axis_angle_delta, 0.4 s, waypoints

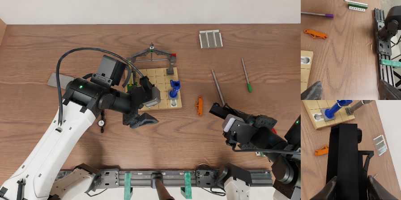R 193 -228 258, 72 29 -63, 69 -33 64, 30. L 209 20 249, -10 -79 -61, -96 -8 26, 60. Camera 62 32 784, 33 -1 -94, 0 -100 0

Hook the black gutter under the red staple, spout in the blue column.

right position: -1.9 3.1 1.1; rotation: -0.58 -0.35 0.74 20.9; gripper: 0.0
left position: -0.2 -5.2 2.2; rotation: -0.41 -0.19 -0.89 16.7; gripper: 6.1
